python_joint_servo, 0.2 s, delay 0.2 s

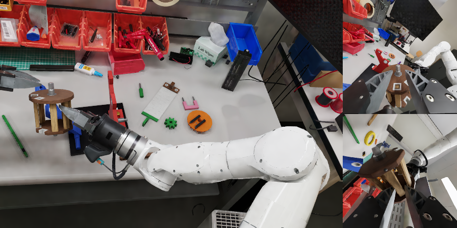R joints 30 -63 -56 -117 -10 34 -49, 430 142 251, 38 91 17, -60 10 80, 19. L joints 124 34 -104 -71 -112 22 -84, 460 218 287, 16 -94 -30, -78 -31 55, 27. Camera -15 -8 858, 60 -15 -79, 0 -98 18
right.servo_j([0.521, -1.094, -0.982, -2.044, -0.169, 0.586, -0.861])
right.gripper.move(0.019)
left.servo_j([2.173, 0.596, -1.818, -1.248, -1.946, 0.392, -1.460])
left.gripper.move(0.027)

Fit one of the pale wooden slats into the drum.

right.gripper.move(0.000)
left.servo_j([2.230, 0.580, -1.886, -1.220, -1.916, 0.402, -1.474])
left.gripper.move(0.028)
